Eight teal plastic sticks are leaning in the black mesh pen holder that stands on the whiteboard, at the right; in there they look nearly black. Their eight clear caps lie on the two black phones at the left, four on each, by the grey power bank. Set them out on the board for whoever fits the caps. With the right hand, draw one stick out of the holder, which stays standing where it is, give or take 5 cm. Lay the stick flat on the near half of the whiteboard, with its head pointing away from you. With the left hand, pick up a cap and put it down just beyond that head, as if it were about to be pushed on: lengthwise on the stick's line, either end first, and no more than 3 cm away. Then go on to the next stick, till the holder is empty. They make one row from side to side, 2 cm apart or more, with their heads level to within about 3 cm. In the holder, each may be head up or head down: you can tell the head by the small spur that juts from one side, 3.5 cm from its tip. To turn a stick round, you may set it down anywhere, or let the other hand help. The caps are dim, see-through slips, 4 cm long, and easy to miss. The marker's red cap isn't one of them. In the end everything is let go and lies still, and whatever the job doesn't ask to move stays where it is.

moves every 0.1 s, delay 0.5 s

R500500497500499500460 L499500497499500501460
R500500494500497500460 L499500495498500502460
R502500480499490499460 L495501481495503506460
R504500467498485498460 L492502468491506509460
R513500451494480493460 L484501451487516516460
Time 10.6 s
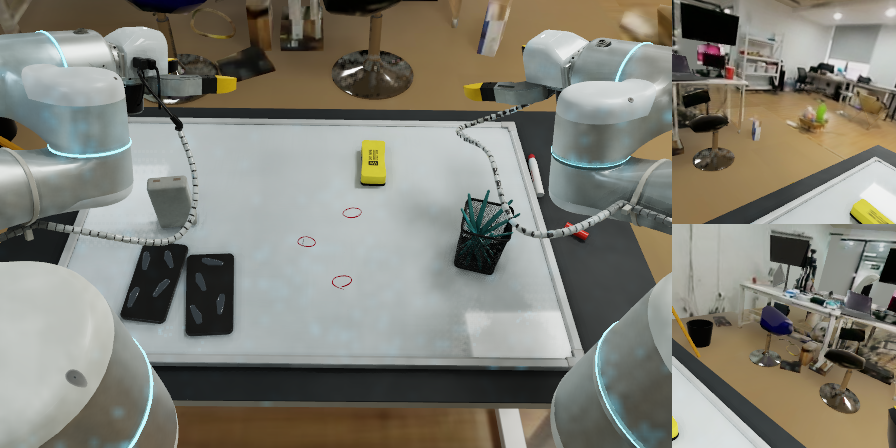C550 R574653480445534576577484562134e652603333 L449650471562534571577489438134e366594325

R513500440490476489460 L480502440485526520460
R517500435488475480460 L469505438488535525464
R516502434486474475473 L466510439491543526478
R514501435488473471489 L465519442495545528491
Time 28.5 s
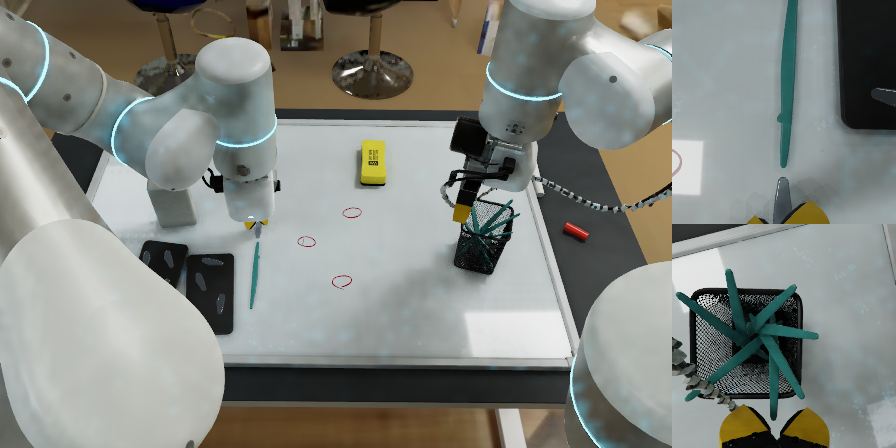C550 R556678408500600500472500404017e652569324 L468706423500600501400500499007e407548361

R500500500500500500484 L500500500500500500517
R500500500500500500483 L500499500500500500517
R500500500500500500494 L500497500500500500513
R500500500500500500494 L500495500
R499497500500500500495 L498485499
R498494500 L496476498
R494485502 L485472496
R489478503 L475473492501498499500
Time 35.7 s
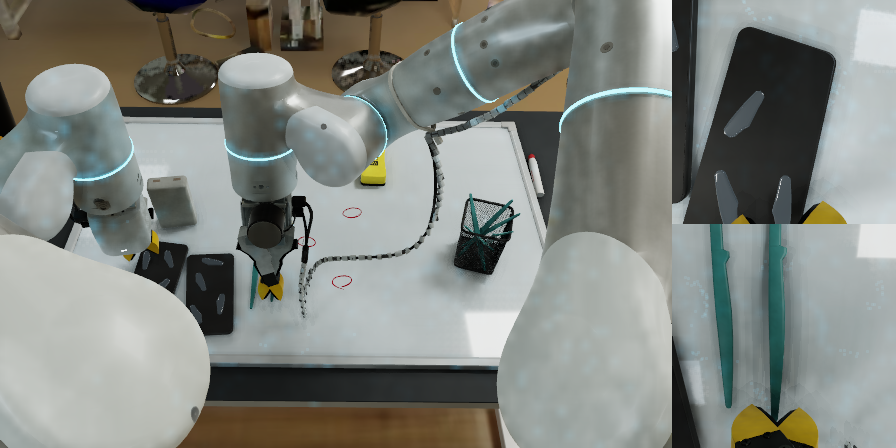C550 R478703382500598480600500502006e574562386 L420704404500600500401500488023e383544328

R500498500501501500508 L500499500500500500489
R501496500e510505500 L500499500500500500494
R508485502507501500500e520493494 L500496500500500500494
R514477504512502500500 L500493500500500500494
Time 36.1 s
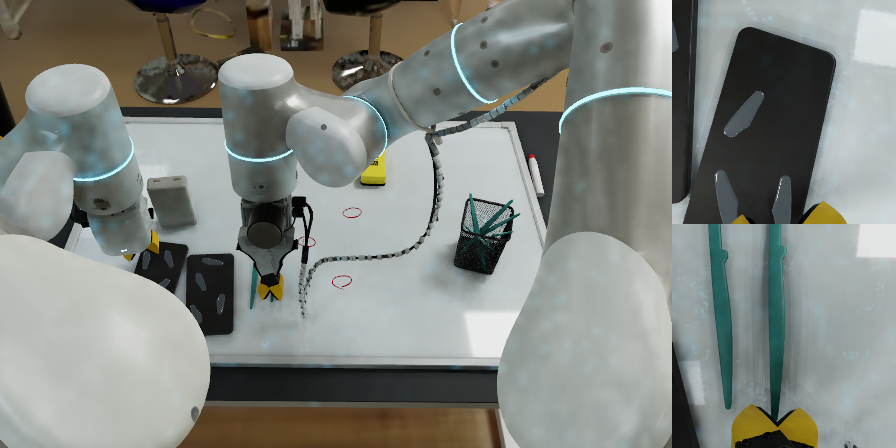C550 R478704382500598480600500502006e574562386 L420704404500600500401500488023e383544328

R532462504513503500500 L503486501
R544451506512505501500 L505481502
R559447510508508500500 L519486508501501500494
R567447510503509500500 L532493512501502500494
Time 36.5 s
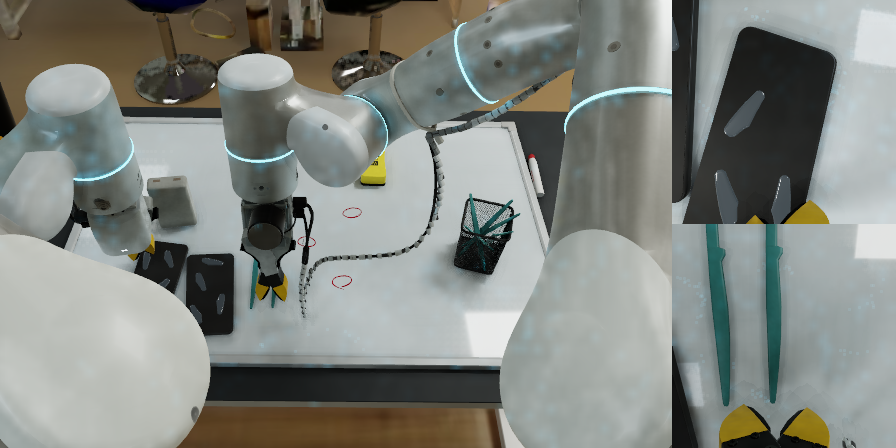C550 R479703382501598483600499500017e577561385 L420704404500600500401500488007e383543328

R571454511501510500500 L552498516500504499494
R573460512501511500500e544459432 L564500519499505499494
R573473510501511499500e533465436 L570501522499506500494
R575484510501512498500 L572501524500506500494
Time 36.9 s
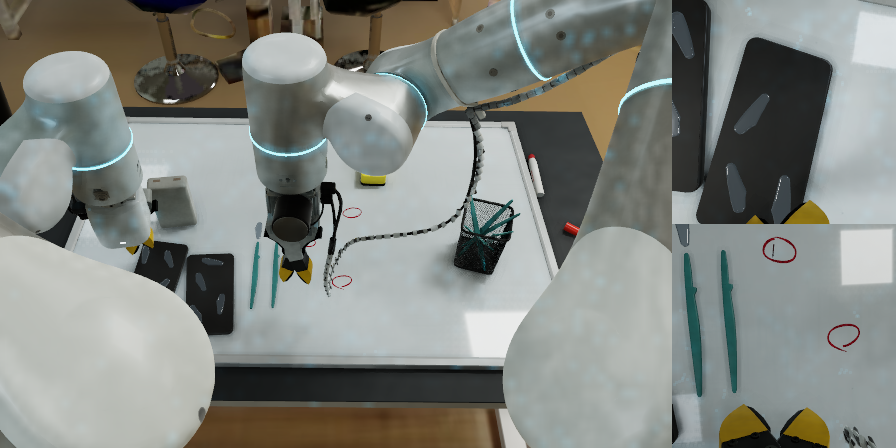C550 R488692384500600497600500496017e588550377 L421700404500600500401500488007e384540326

R571493508500511500500 L572501524500506499494
R571497510500512500500 L572501523500506499494
R570500509500512500500e520492457 L563501521500505500494
R569499510500511500500e515492459 L556501518500505500494
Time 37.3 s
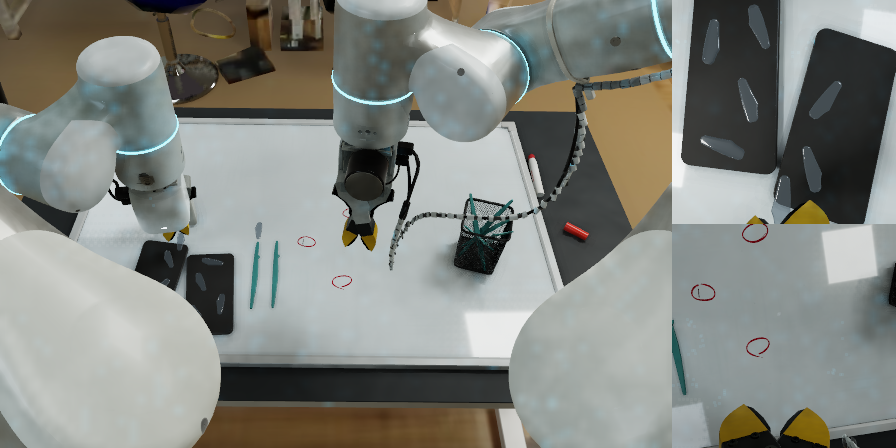C550 R517672388499600499599500483017e611535353 L439698411500600500401500489007e392539337

R560500508500510499500 L538503513501504500494
R548500507500508499500 L523505508
R529499504500505500500 L509504503
R515499503501503500500 L503502502
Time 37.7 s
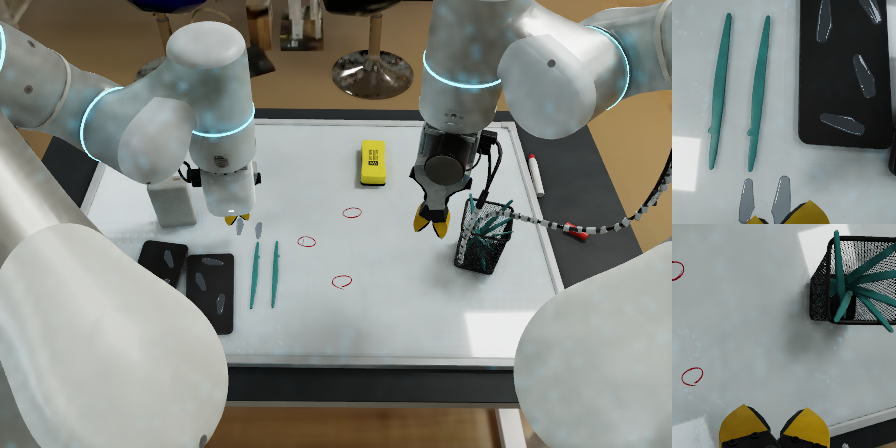C550 R543669392499600499596500470017e622530334 L464698420500600500400500495007e403542353

R505499502
R502499501
hold
hold
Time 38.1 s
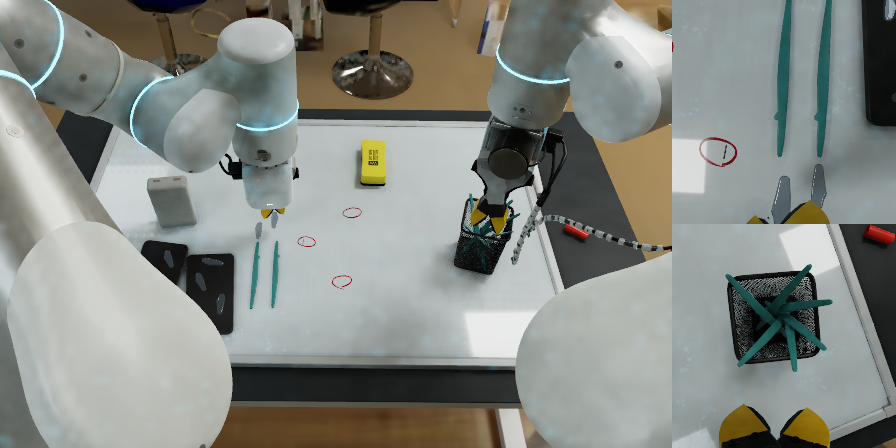C550 R563670395500600499592499461017e627529323 L477699424500600501400500499007e410544361

hold
hold
R502501503 L501501499
R503502505500498500500 L501502499
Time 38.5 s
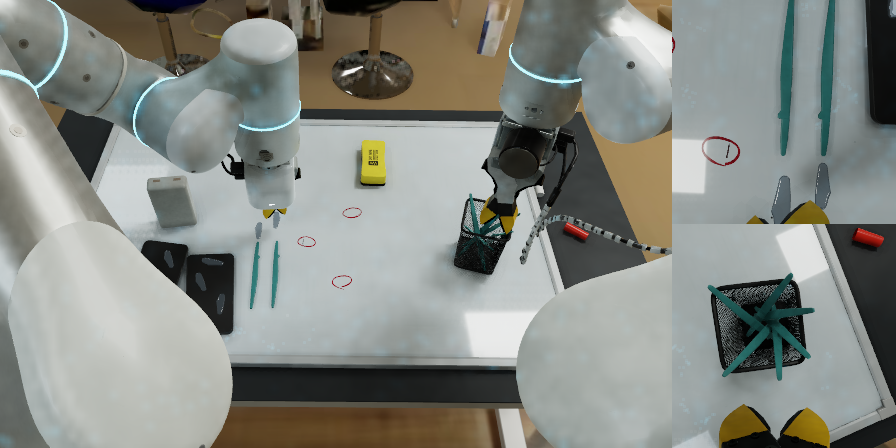C550 R566669395500600500591500459017e628529321 L477699424500600501400500499007e411545361

R506509508500497500500 L501507498
R507515509500497500500 L500512499
R505518506 L499515498
R502519502 L500516498
R500514500 L500511498
R500510499 L500507499
R500504501 L500503500
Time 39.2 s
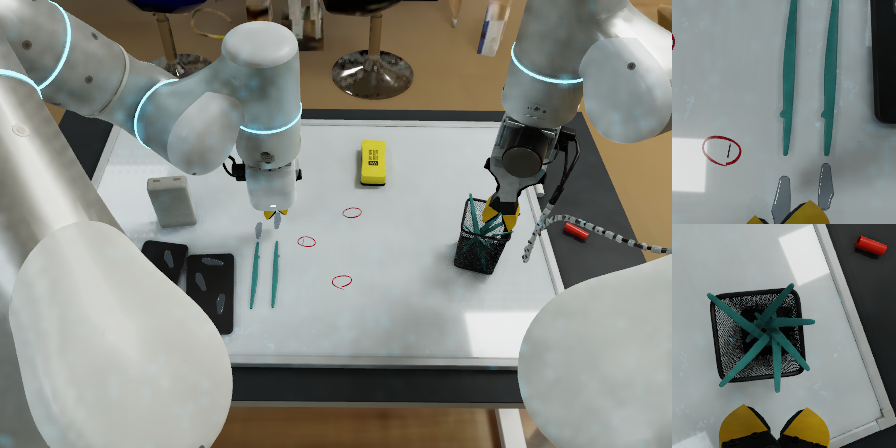C550 R567671397500600500592500462017e629531322 L477700425500600501400500499007e412545362

hold
hold
hold
hold
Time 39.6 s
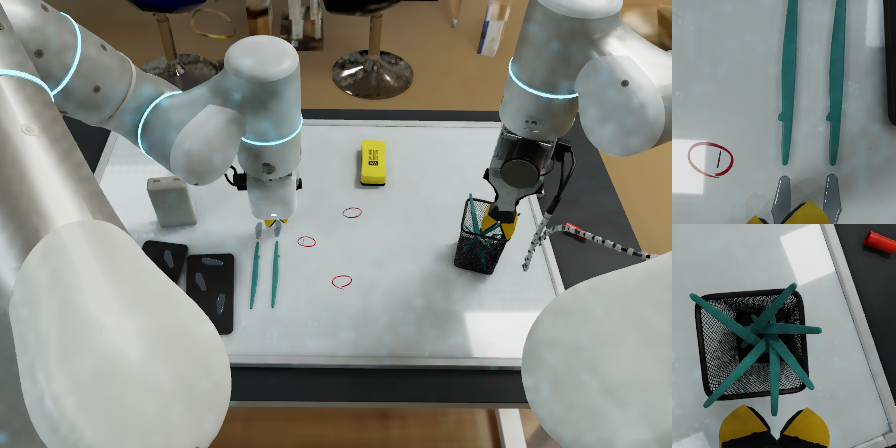C550 R568677398500600500593500463017e630534327 L477705424500600501400500499007e413548365

R500500500500500500483 L500500500499500499517
R500500500500500500483 L500500500499500499517
R500500500500500500494 L498497500500499500513
R500500500500500500495 L499495500
R499497499500500500495 L499485499
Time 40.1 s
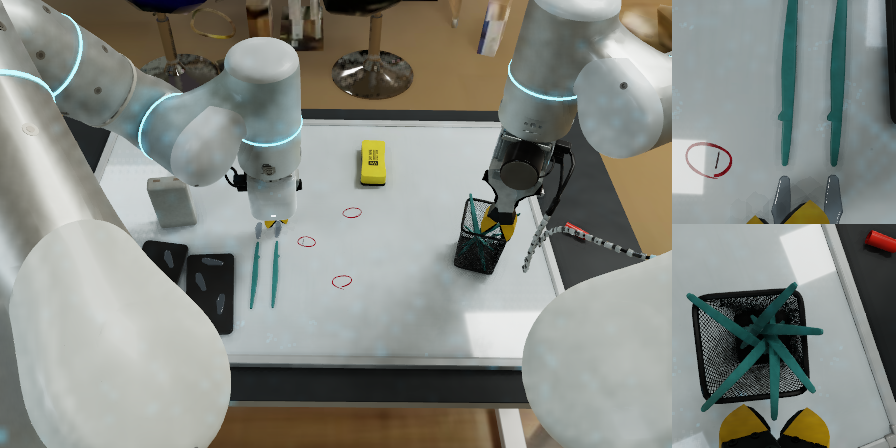C550 R568678398500600500593500463017e630534327 L477706424500600501400500499007e413548365

R499494498 L498476498
R498485494 L487472496500497499500
R496478490 L477472492501494499500
R493467485 L459482485500490500500
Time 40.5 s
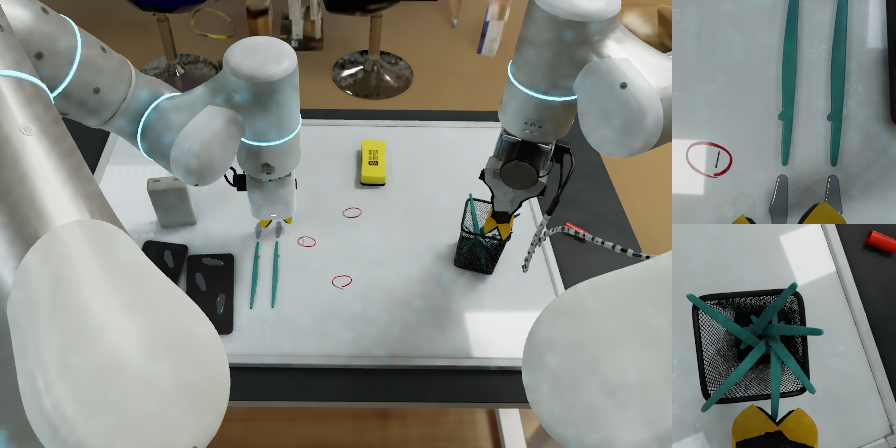C550 R568678398500600500593500463006e630534328 L477706424500600500400500498023e413548365

R492461481 L448490479500488500500
R491453481 L439496475500486500500
R491450481 L437499473499485500500
R493452486e484478456 L437500473499485500500
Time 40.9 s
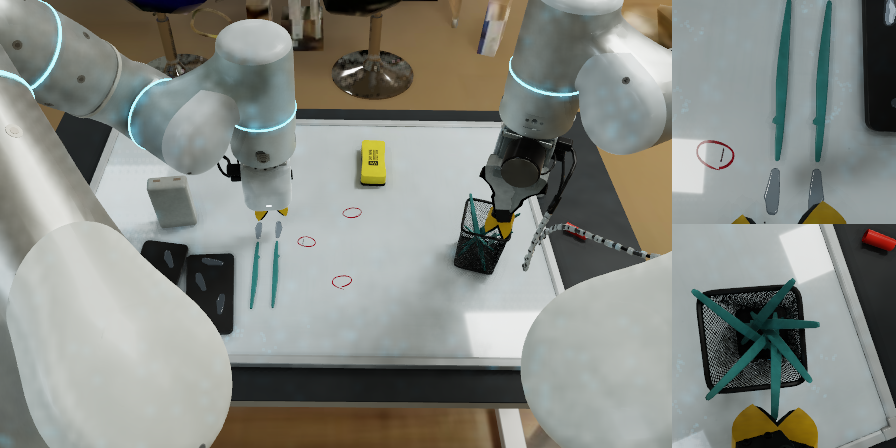C550 R568675396500600499593500462006e629532324 L474698423500600500400500496023e409543359

R495457491e485482462 L439499474499486500500
R498472495 L450499478499488500500
R499482498 L460499482500490500500
R500492499 L478500489500494499500
